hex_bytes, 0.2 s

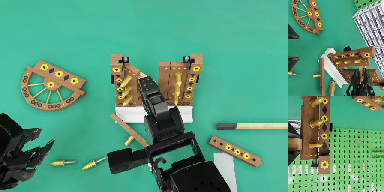R 4 646 402, -34 2 94, -1 -100 1, 21. L -209 647 273, 39 60 70, 78 19 -60, 30. Camera 832, 0 86 50, 100 0 0

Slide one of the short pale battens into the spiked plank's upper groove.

800800800800800800ABF88981D7E486F7476D7B18
